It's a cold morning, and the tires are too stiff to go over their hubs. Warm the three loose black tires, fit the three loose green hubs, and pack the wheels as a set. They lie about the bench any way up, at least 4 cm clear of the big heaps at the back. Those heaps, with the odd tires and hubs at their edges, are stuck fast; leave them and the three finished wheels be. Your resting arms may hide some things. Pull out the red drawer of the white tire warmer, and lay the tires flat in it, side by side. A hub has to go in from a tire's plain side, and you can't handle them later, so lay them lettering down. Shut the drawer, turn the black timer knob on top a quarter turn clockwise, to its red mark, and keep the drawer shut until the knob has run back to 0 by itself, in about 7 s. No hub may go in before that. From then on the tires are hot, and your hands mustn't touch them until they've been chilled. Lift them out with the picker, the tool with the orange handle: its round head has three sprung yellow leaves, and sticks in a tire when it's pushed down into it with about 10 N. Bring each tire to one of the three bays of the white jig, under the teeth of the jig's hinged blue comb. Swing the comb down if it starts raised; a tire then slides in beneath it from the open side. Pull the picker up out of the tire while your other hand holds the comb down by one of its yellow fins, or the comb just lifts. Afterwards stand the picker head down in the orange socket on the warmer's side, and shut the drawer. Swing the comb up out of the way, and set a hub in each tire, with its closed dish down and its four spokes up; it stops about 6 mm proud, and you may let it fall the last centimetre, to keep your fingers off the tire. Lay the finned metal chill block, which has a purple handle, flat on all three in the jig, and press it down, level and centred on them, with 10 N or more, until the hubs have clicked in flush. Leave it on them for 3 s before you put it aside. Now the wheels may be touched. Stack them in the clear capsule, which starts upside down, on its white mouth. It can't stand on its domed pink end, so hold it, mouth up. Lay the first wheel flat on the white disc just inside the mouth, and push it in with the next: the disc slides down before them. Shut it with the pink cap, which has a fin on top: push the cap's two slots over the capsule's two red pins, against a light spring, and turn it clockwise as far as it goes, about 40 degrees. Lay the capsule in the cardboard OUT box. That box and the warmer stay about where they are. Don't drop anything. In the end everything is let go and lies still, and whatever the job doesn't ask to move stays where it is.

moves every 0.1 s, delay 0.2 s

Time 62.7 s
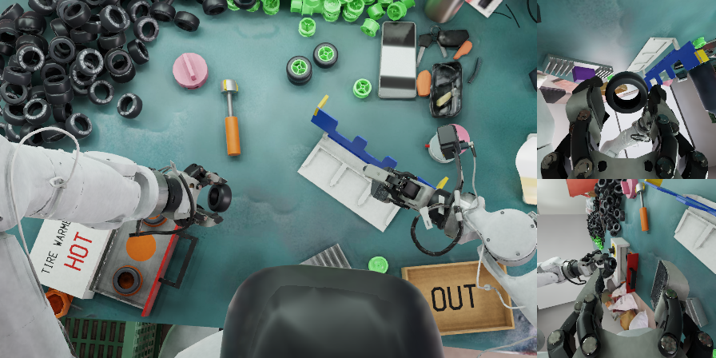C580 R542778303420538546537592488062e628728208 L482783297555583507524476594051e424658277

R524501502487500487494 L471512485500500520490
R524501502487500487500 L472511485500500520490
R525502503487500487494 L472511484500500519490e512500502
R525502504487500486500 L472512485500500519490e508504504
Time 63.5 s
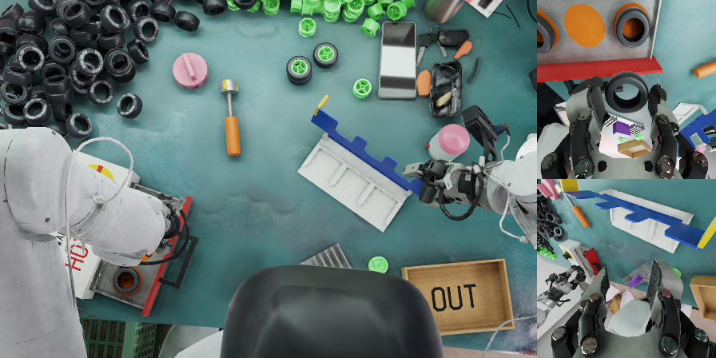C580 R562782301444580519568558456049e630721218 L457796286501600510531490595051e438654278

R520506504487500487495 L475514482499499518490
R518508505489500488500 L478513484499500517490
R511505504493500492500 L485509491499501511490e498521506
R510507503492501492500 L495504495499500504490e484512503
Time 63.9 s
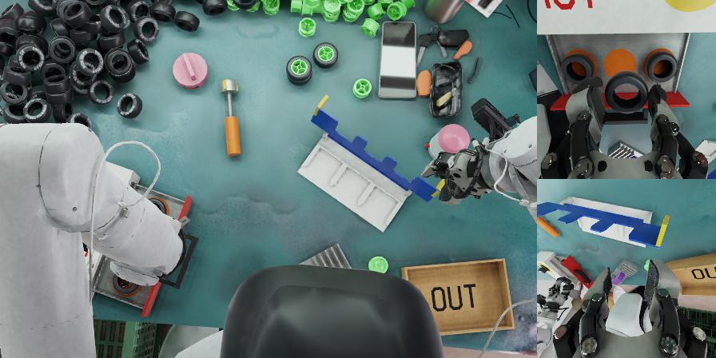C580 R572785301460592501576534445043e628720228 L445802279474596509531499595051e443662282

R511510503491501491500 L500502498
R511510504492500491500 L502501500
R509504504496500494500
R508503504497500495493 Le485504499
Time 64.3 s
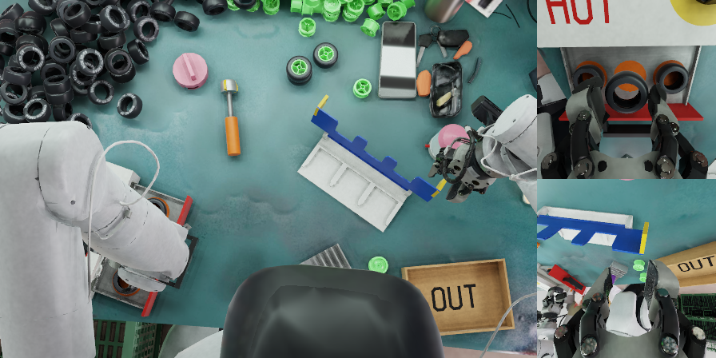C580 R576788301470595489579518442041e626716237 L441804277464593509531503595051e441667283

R506505503496501495493 Le482505499
R506505502495501495495e493482518
R509504503496500494500
R507504503496500495500
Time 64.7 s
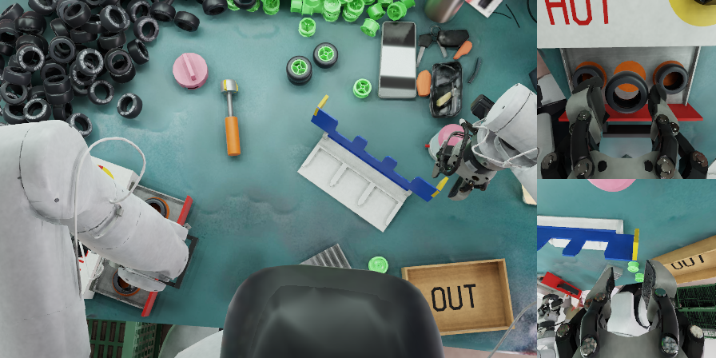C580 R578791302477595481580507441035e624708245 L441804277464593509531503595051e437668283

R505505502496500496500
R504503502497500497500 Le490503499
R503502501 Le490503499
hold
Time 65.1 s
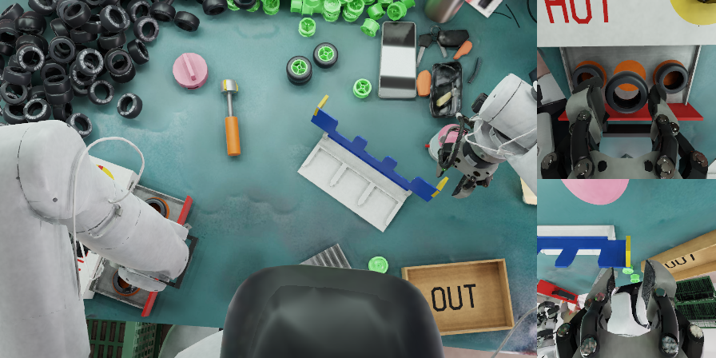C580 R580793302483595475581499441034e621705250 L441804277464593509531503595051e436668283

hold
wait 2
L501503501
L501505501
L501507501
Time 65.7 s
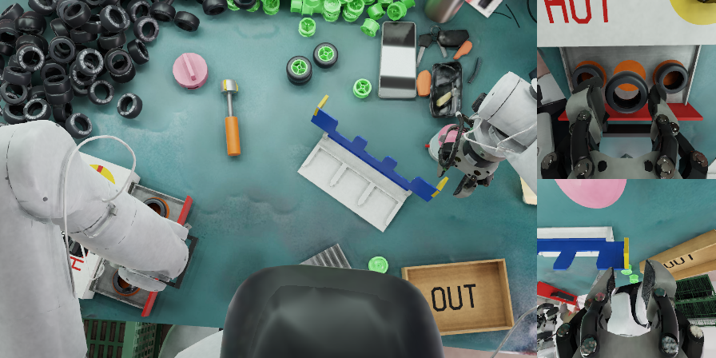C580 R581793302484595474580498441034e621705251 L441804277464593509531503595051e434669283

L501507501
L501507502
L502507502e496508501
L502507501e496509501
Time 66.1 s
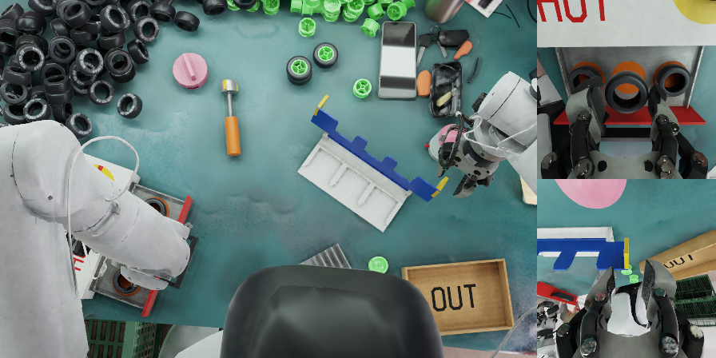C580 R581793302484595474580498441034e621705251 L441807277464593509531503595051e434672283

L500507499
L500507500
L500508500
L501508500
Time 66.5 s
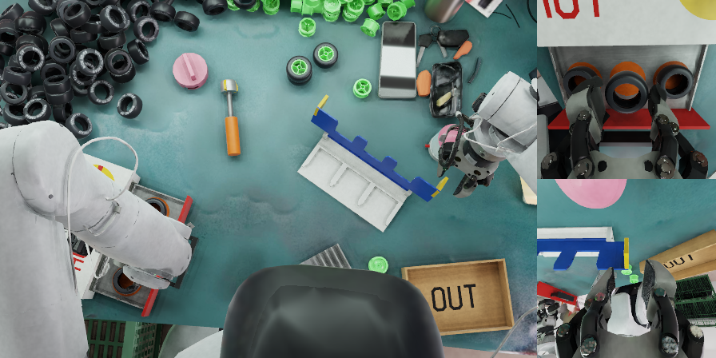C580 R581793302484595474580498441034e621705251 L442809278464593509531503595051e434675284

L501508500
L501507501
L501507500
L501508500
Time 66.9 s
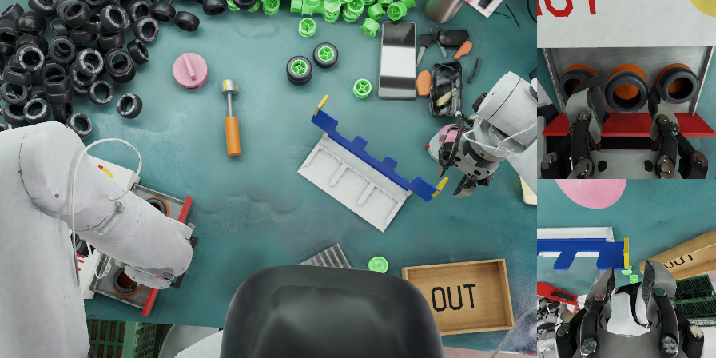C580 R581793302484595474580498441034e621705251 L441812278464593509531503595051e434678284

L501508500
L501508500
L501507500
L501506500
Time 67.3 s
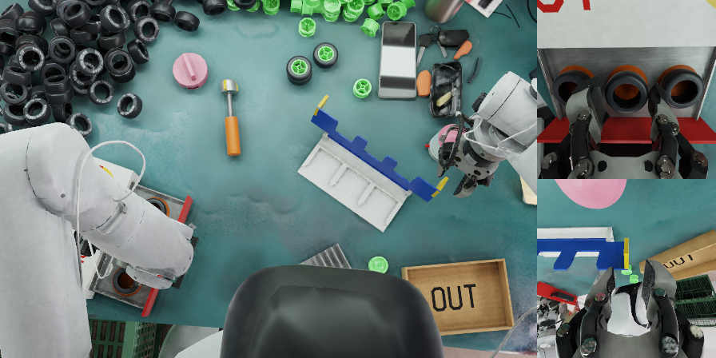C580 R581793302484595474580498441034e621705251 L441815278464593509531503595051e435680285

L501503501501501499514e507501501
L501501501501501499507e507499501
L499500500500500500506
hold
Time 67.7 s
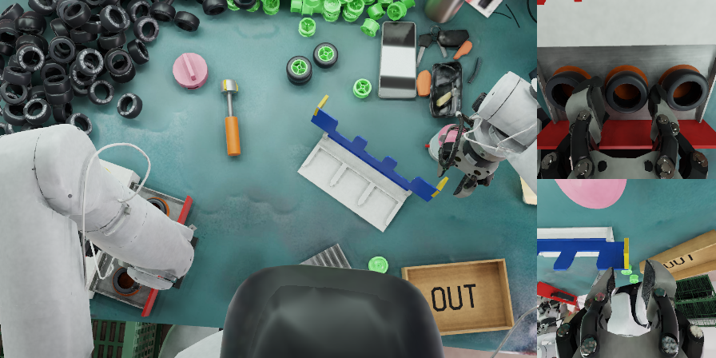C580 R581793302484595474580498441034e621705251 L442817278465593509531502595051e436682285

hold
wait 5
L500486500
L500473500
L503466500499503500500
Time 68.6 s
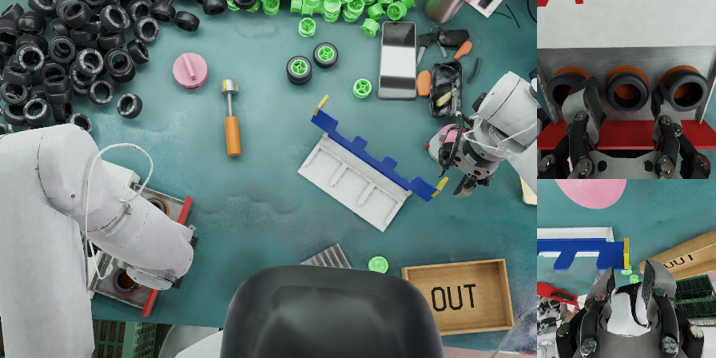C580 R581793302484595474580498441034e621705251 L442817278465593509531502595058e437680285

L506466499499507499500
L508479499498513498500
L508491498497517498500e501489498
L508498496496518499495e504496499
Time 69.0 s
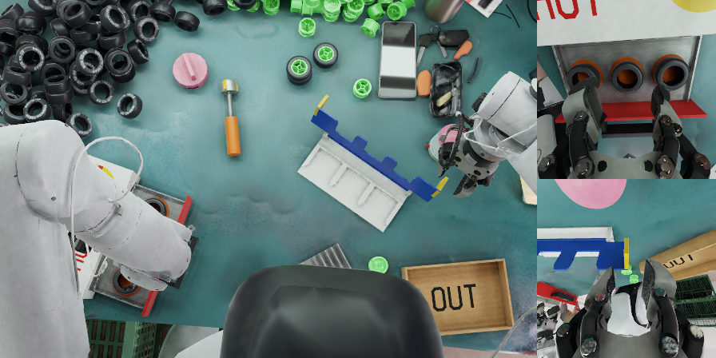C580 R581793302484595474580498441034e621705251 L444805277467594510538504592058e436670283

L509499495496518498495
L511499495496518498494
L509499495496518499500
L510500496495519498500
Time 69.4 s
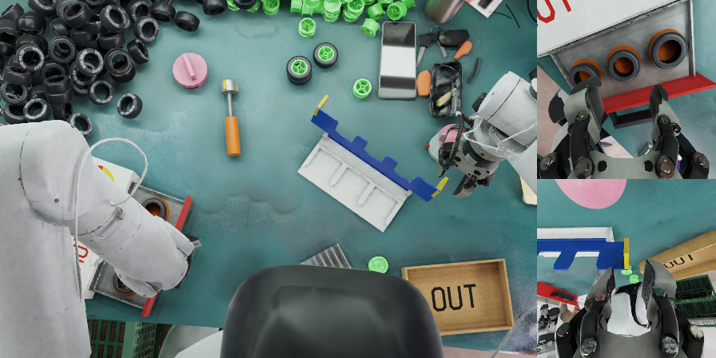C580 R581793302484595474580498441034e621705251 L448804275472595513561507579054e438667283

L510500496495518498500
L509499496496518498500
L510499496496519498500
L509500496496518498494e505498499
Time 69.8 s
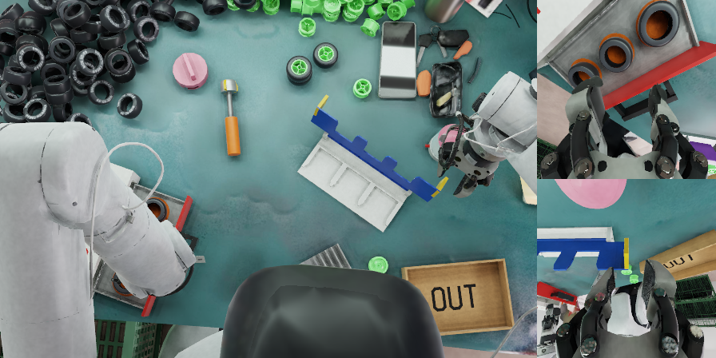C580 R581793302484595474580498441034e621705251 L453804273479597514580509560051e443665283

L510500496496518498494e504498499
L510500495496518498494
L510500496496518498500
L509500496496518498500
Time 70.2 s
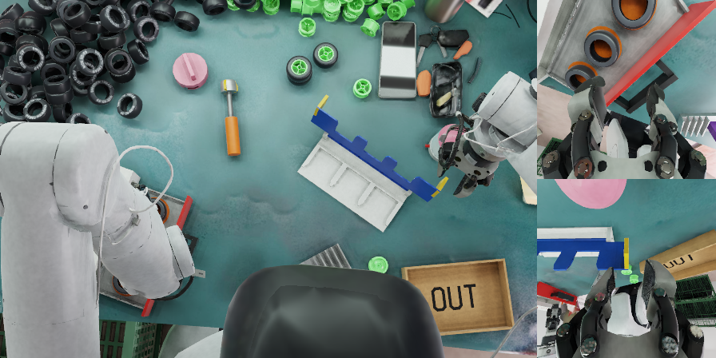C580 R581793302484595474580498441034e621705251 L457804270485598513593509536046e446664282

L509501497496519499500
L509501497497519499495
L510502497497518498495e506500499
L509502497496518498495e504500500
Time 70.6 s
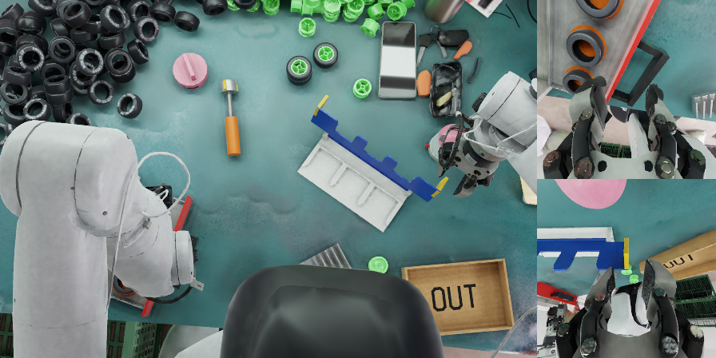C580 R581793302484595474580498441034e621705251 L460804267491599510599509509044e451663282

L510503497496518498500
L509504497496518498500
L508505497496518498500
L505511498497511498500
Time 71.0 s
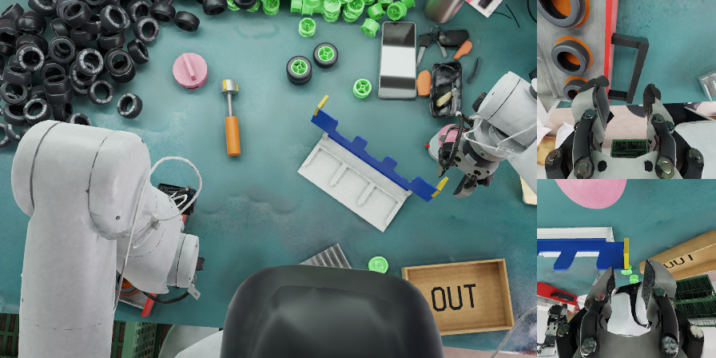C580 R581793302484595474580498441034e621705251 L463804264495600507598506482039e454663281

L503515498499504499500
L501515497
L502513497e496514504
L501511498e495512504
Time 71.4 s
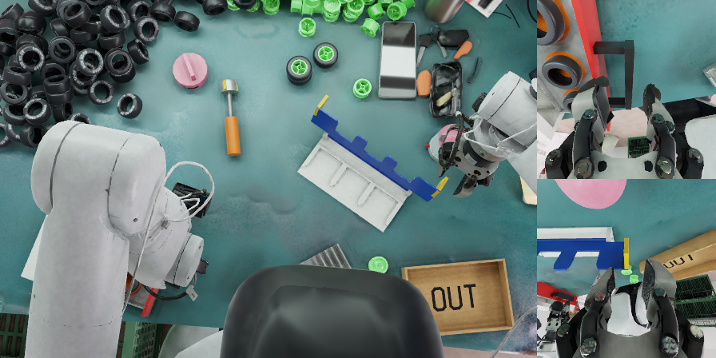C580 R581793302484595474580498441034e621705251 L465808264498600504595503469038e458666282

L502509498499501499500
L502508498
L502508498
L502508498
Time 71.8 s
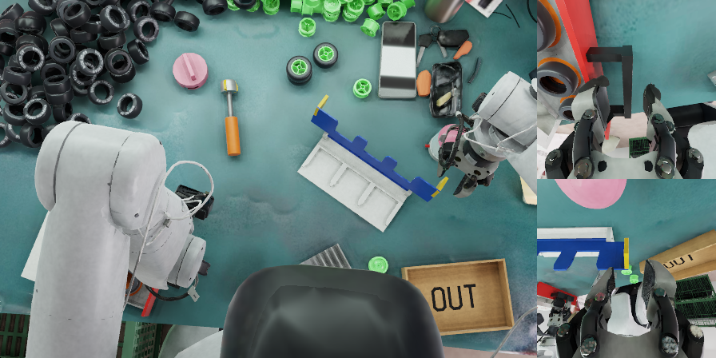C580 R581793302484595474580498441034e621705251 L465812264498600504595503468038e457670283

L501506498
L501503498500500500461
L501502498500501500461
L501501499499501500474
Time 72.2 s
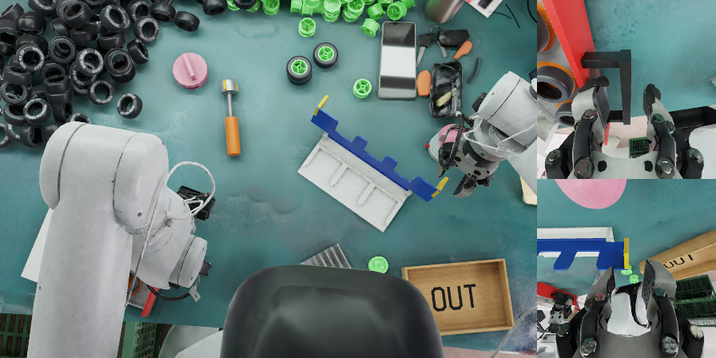C580 R581793302484595474580498441034e621705251 L465814263498600504595503468032e457673283

L501501498499500500489
L501501499500500499489
L501501499500500499489
hold
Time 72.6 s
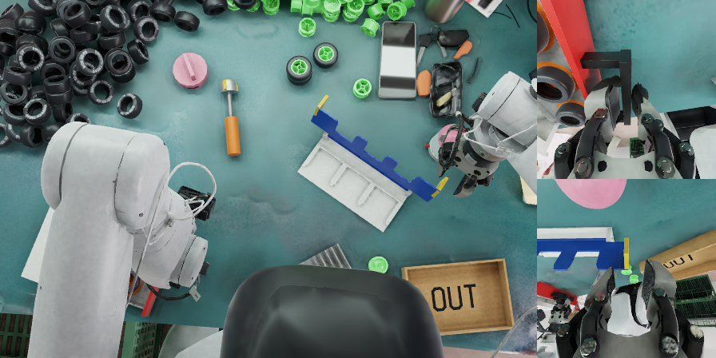C580 R581793302484595474580498441034e621705251 L465814263498600503595503468011e458673283

hold
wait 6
L489501502
L477500506
L466500510
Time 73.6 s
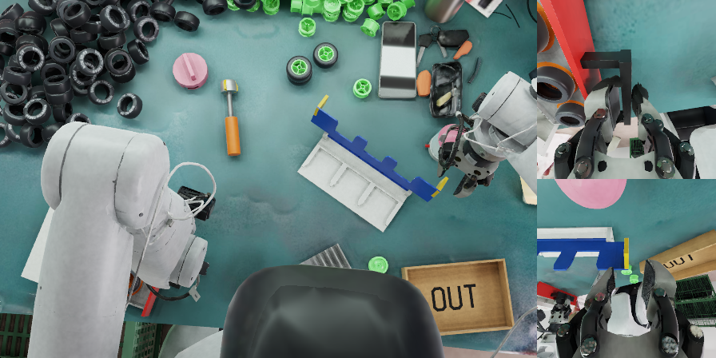C580 R581793302484595474580498441034e621705251 L465814263498600504595503468011e457673283

L463500511
L465500510
L476500507e483500501
L481500505e484500501
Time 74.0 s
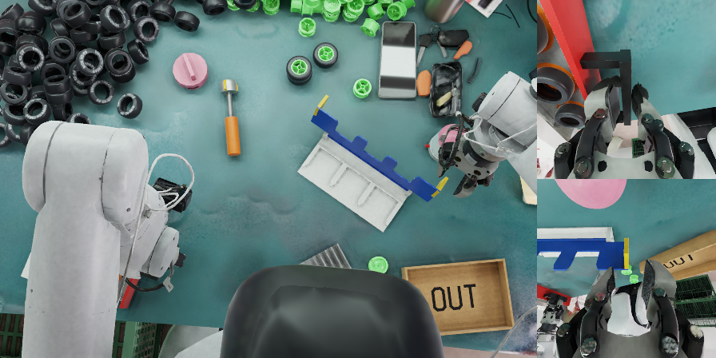C580 R581793302484595474580498441034e621705251 L453814267499600503595502467011e452672284

L482500505
L482500505
L485500504
L488500503
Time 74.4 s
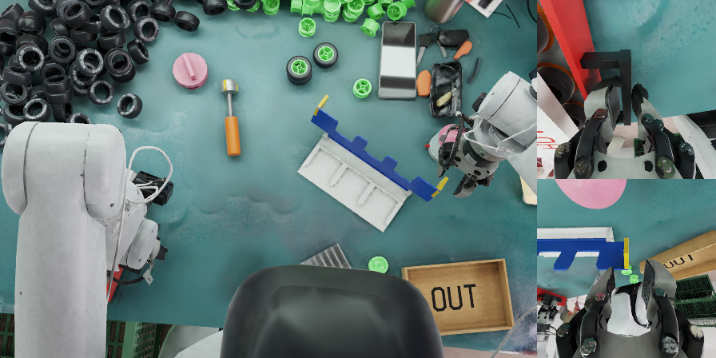C580 R581793302484595474580498441034e621705251 L447814270499600503595502467011e447672284

L490500502
L492500502
L492500501
L492500501
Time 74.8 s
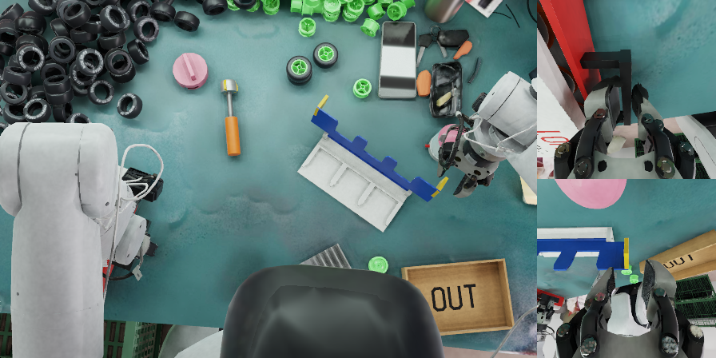C580 R581793302484595474580498441034e621705251 L442814271499600503595502468011e445672284

L491500502e490500500
L494500501e491500500
L497500500
L497500500
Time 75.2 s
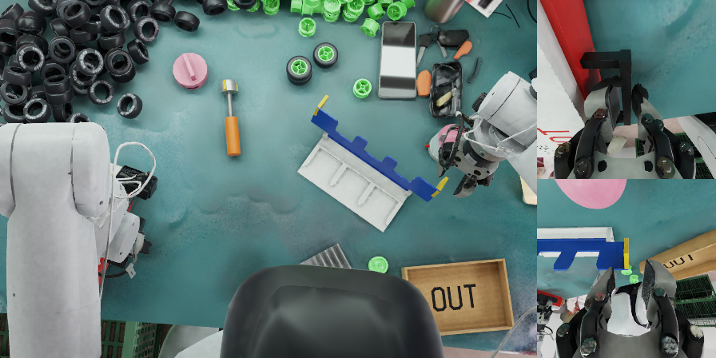C580 R581793302484595474580498441034e621705251 L440814272499600503595502467011e443672284

L497500500
L497500500
L497500500
L497500500
L497500500
L498500500
L498500500500500501523
L497500500500500501523
L498500500500500501519
L501501500500500500505
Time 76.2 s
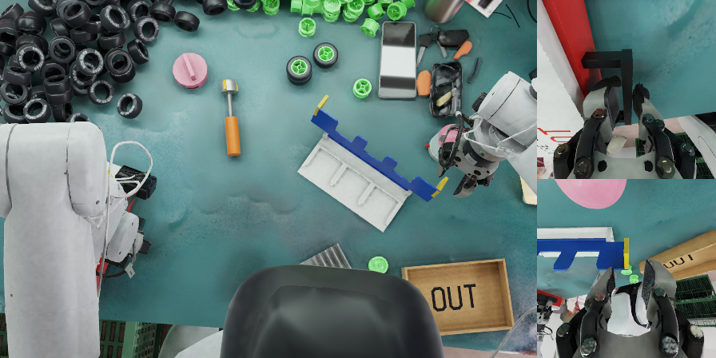C580 R581793302484595474580498441034e621705251 L439814272498600503595503467021e442672284

L502501500
L502500499
L502500498
L503490498
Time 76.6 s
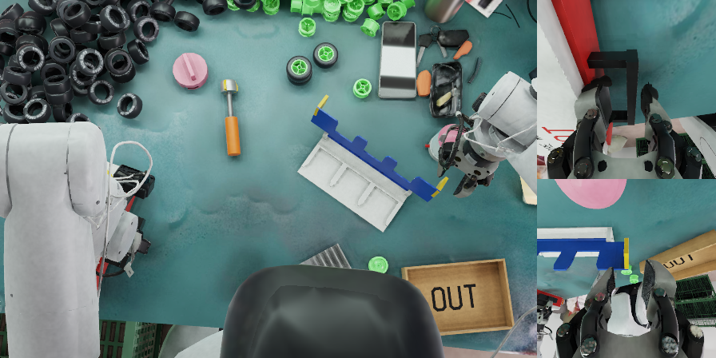C580 R581793302484595474580498441034e621705251 L438814273497600504595504468033e442671284

L504479498
L500465505500500499507
L496456511500500499507
L487457522501500500515e486456481
L482462528501500500512e482464481
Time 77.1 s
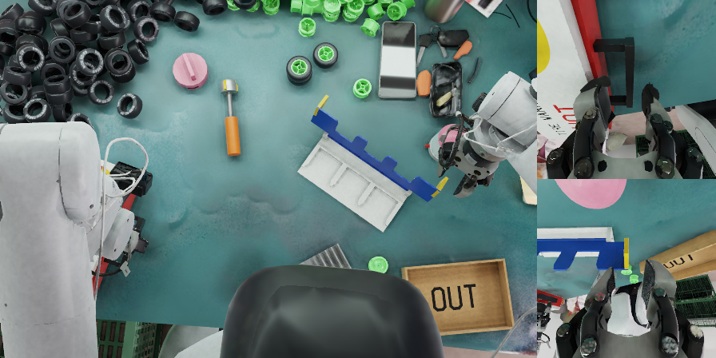C580 R581793302484595474580498441034e621705251 L438805273498600503595503468037e442662281

L480477532501499499518
L480489532501500499512
L481497527501500500508
L489499516
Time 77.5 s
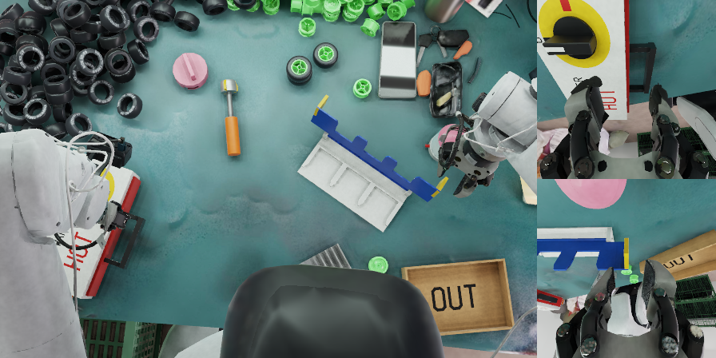C580 R581793302484595474580498441034e621705251 L431792284498600503595503468056e437651276

L492501511500500499511
L492501510499500499511
L491501512500500500507
L494501509e490504500
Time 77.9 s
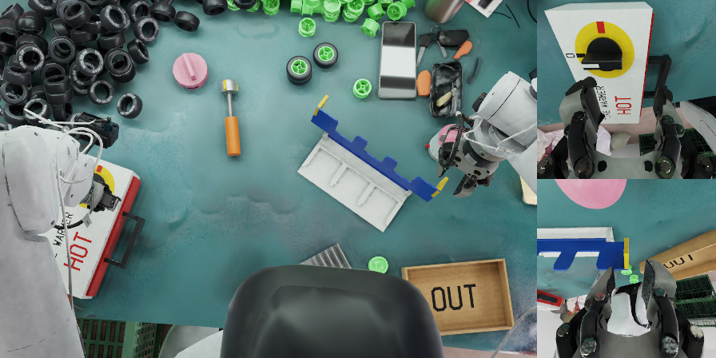C580 R581793302484595474580498441034e621705251 L426792291498600504595503468066e435651276

L495502506e490503500
L497502506
L498501505
L498501504
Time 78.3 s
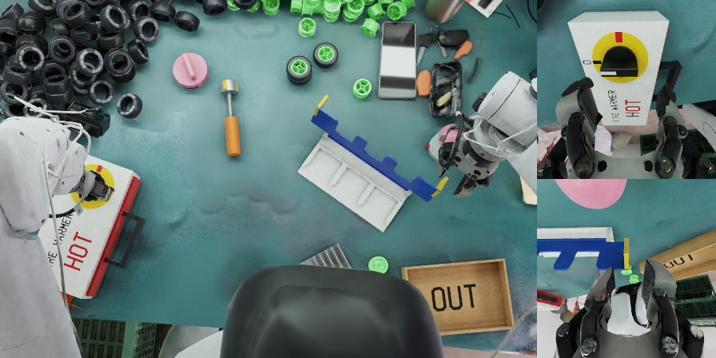C580 R581793302484595474580498441034e621705251 L423792295497600504595504468070e432652276

L497501504
L498502503
L499502501
hold
